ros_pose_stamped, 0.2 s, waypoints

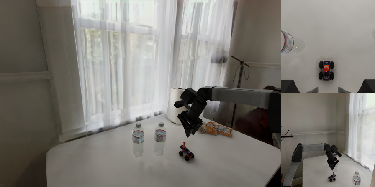R 431 35 144, 38 -1 -93, -3 -100 0, 40. Camera 65 620 551, 79 -55 -28, -57 -82 1
pose: {position: {x: 0.4309, y: 0.0349, z: 0.1441}, orientation: {x: 0.981, y: -0.015, z: 0.193, w: 0.000}}
gripper: {position: 0.0402}

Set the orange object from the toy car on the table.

pose: {position: {x: 0.4422, y: 0.0401, z: 0.1293}, orientation: {x: 0.986, y: -0.023, z: 0.163, w: 0.006}}
gripper: {position: 0.0371}
